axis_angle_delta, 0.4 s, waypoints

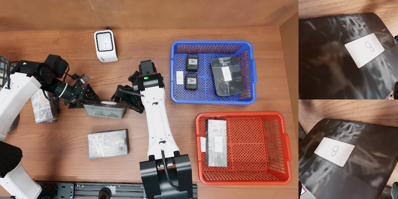R 371 -59 94, -16 73 -67, -32 -68 -66, 83. L 373 70 89, -35 -66 -66, 23 -75 63, 86. Camera 305 -196 699, 13 4 -99, 1 -100 -4

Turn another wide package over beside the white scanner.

right position: -0.6 2.1 2.2; rotation: -0.10 -0.99 0.08 2.7; gripper: 8.2
left position: -0.2 -2.0 2.6; rotation: -0.22 -0.97 -0.05 5.6
